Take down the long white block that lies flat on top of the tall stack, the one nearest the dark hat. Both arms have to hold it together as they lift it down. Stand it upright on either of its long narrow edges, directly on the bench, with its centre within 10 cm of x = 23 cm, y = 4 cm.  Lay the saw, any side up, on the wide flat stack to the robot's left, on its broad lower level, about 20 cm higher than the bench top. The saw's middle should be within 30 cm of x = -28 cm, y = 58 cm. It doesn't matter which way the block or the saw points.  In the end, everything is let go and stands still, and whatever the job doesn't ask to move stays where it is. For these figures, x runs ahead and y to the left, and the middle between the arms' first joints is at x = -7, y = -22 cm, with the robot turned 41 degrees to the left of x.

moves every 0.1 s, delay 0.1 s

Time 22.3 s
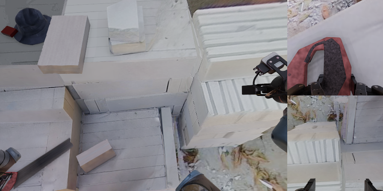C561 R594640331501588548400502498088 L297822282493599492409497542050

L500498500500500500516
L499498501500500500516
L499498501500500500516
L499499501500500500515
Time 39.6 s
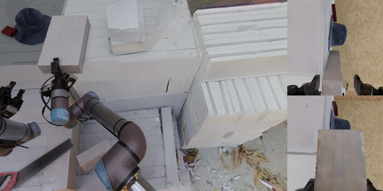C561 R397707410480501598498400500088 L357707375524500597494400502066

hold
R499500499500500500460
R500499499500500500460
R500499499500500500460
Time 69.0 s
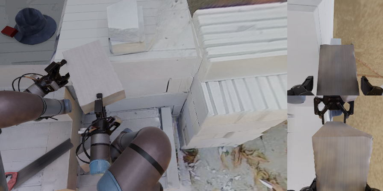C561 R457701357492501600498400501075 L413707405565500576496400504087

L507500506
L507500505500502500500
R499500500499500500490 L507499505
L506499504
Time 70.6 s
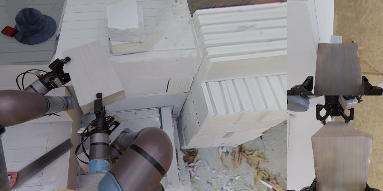C561 R456701357493503600498400503074 L417707409567500574496400504087

L503499502
L503500501
L502500501
hold
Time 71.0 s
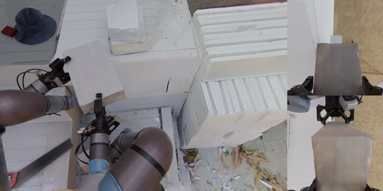C561 R456701357492503600498400503074 L417707409568500574496400504087

hold
L501500500500500500460
L501500500500500500460
L501500500500500500460
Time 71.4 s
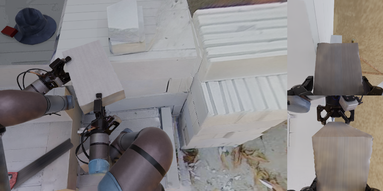C561 R456701357492503600497400503074 L418707410568500574496400504087

hold
L500500499500500500460
L500500500500500500460
L500500500500500500460
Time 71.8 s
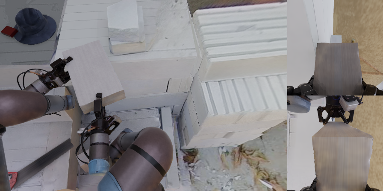C561 R456701357492503600497400503074 L418707410568500574496400504074

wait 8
R501497499 L500497499
R501494499 L500494499
R502489498500499501490 L500489497
R503485496 L500484495500499500490
R504483493501497501490 L499481491501498501490
R505484491501496502490 L498479487502497501490
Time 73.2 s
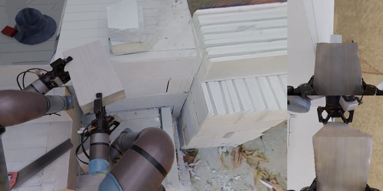C561 R457699356492504600497400503074 L418706409568500574496400504074

R506486490501496502490 L498480486502496501490
R507489489502496502490 L497482482503496502490
R508491487502496502490 L497484480503495502490
R508494486502495502490 L497486479503495502490
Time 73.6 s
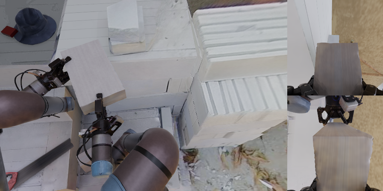C561 R458696353488503599498400502074 L418702405565500576496400503074

R508495487502496502490 L498488480503495502490
R508497487502496502490 L498490479503495502490
R508498486502495502490 L498490479503495502490
R509498485502495502490 L498491477503495502490
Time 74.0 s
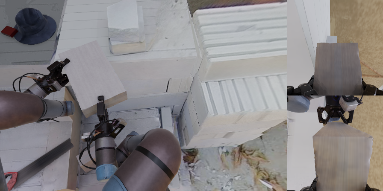C561 R459696350485501599499400501074 L418700401563500578498400502074

R509499484502495502490 L499491476503494502490
R508499486502496502490 L499492480502495502490
R508499486502496503490 L499492480502495502490
R508499486502496503490 L500491479502495503490
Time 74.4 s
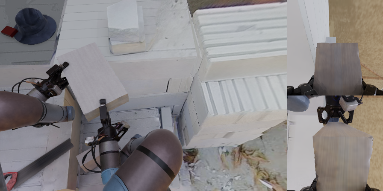C561 R461696347481500598500400500074 L418699396559500580499400501074

R509499485501495503490 L500491478502495503490
R510499485501495503490 L500491477502495503490
R509499486501496503490 L500492478502496502490
R509499485501496503490 L500492478502496503490
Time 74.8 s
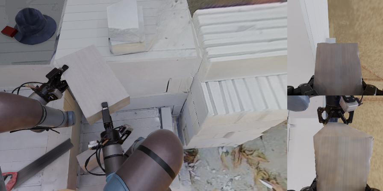C561 R463696343478499597502400499074 L418698391556501583501400500074

R510499485501496503490 L501492477502496503490
R510500484501496503490 L501492477502496503490
R511500484501496504490 L502492476502495503490
R510500485500496504490 L501493478501495503490
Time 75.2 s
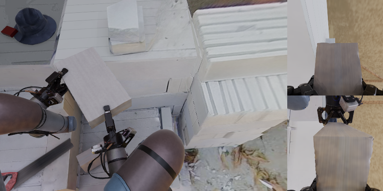C561 R465696340474498597504400499074 L418698385554501584503400500074

R510502485500496504490 L502494478501495504490
R511503485499496505490 L503496478500496505490
R511505484498496505490 L504498477499496505490
R512506484498496506490 L504499477499496505490
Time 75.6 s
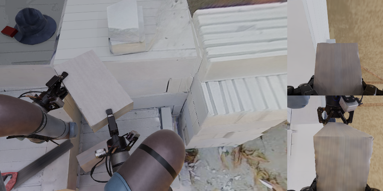C561 R468697336471497596507400499074 L419697380551503586506400500074

R511506486498496505490 L504500480499496505490
R510509487497497506490 L504503482498497505490
R510512488496497506490 L505507483496497506490
R510515489495497507490 L505511484495497507490
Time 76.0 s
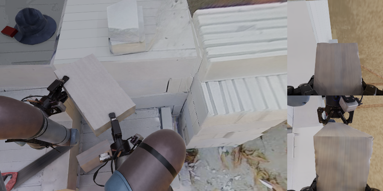C561 R470699333468498595511401502074 L420698375548507587510400502074

R510515490495498507490 L505511486495497506490
R509517491494498507490 L505514489494498506490
R508518493493499507490 L506516491494499506490
R508520494493499507490 L506518492493499506490
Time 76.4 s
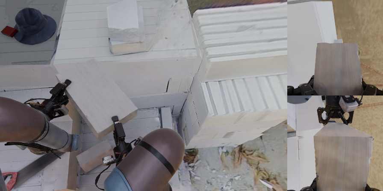C561 R472703330466501594516401507074 L422701372546513588514401508074

R507518495493499506490 L505516494494499506490
R507519495493500506490 L505517495494500506490
R506519496493500506490 L506518497494500506490
R506520496493500506490 L506519497494500506490
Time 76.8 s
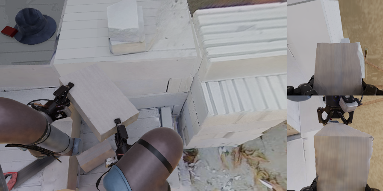C561 R474708329466505594520403513074 L423706370544521587519403514074

R505519497493500506490 L505518498494500506490
R505520497493501506490 L505519499494501506490
R504520497493501506490 L505519499494501506490
R504521497493501506490 L506520500494502506490
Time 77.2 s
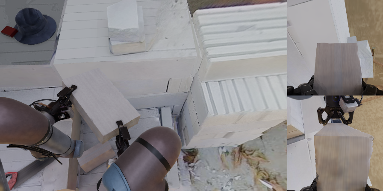C561 R475712328466509593524405518074 L425711370544528586524405519074

R504521498493502506490 L506519500494502505490
R504521498493502506490 L506520501494502505490
R503521498493502506490 L506520501494502505490
R503522497493502506490 L506521501493502505490
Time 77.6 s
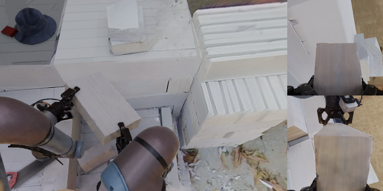C561 R476718327466513593529407524074 L426717370543535583528407524074

R503521497493502506490 L506521501493502505490
R503522497493502506490 L507522501493502505490
R503522497493503506490 L507522502494503505490
R502522497493503506490 L507521502494503505490
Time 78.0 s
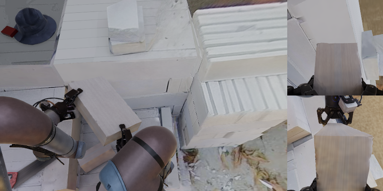C561 R476723327467517593534410528074 L428722370543542580532410530074

R502522497493503506490 L507521502494503505490
R502522497493503506490 L507521503494503505490
R501521497493503506490 L507521503494504506490
R501522497493503506490 L508521503494504506490
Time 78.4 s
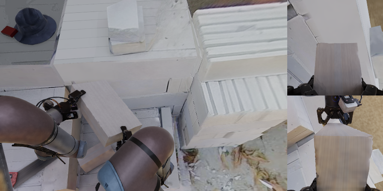C561 R477728326469521593538414533074 L429728371543548576537413534074

R501521497494503506490 L508521503494504505490
R501521497494504506490 L508521503494504505490
R501521497494504506490 L508521503494504505490
R501521497494504506490 L508521503494504505490
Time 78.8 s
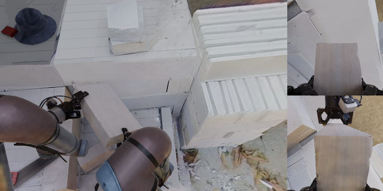C561 R477733325470525592543417536074 L431733372543554572542417537074

R501521497494504506490 L508521503495504505490
R501521497494504506490 L509521503495504505490
R501521497494504506490 L509521503495505505490
R501521496494505506490 L510521503494505505490
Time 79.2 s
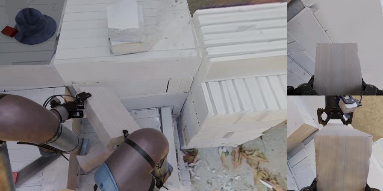C561 R477738324472528592548421539074 L433739372542560568547421540074

R501520496494505506490 L510520503495505505490
R501520496494505506490 L510520503495505505490
R501520496494505506490 L510520503495505506490
R501520496494505506490 L511521503495505506490
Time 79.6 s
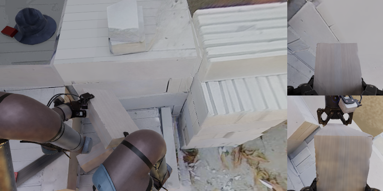C561 R478743323474532591553426541074 L435744373542565563551425542074

R501519497494505506490 L510520503495505505490
R501519496494505506490 L511520503495506505490
R501519496494505506490 L511520502495506505490
R501520496495505506490 L512520502495506506490
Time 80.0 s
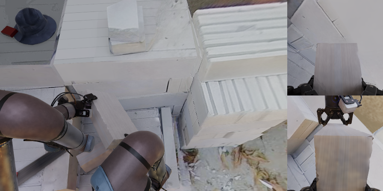C561 R478748322476535590558430543074 L437750374542570558556430544074

R501519496495505506490 L511518502495506505490
R501519496495505506490 L512519502495506506490
R501519496495505506490 L512519502495506505490
R501519496495506506490 L513520502495506506490
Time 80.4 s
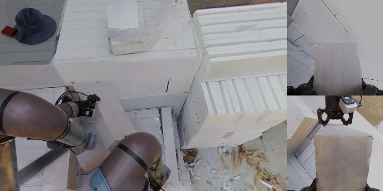C561 R478752321478538590563435543074 L440755374541574553562435544074

R501519496495506506490 L512519502496506505490
R501519496495506506490 L513519502496506505490
R501519496495506506490 L513519501496506505490
R501519496496506506490 L514519501496506505490
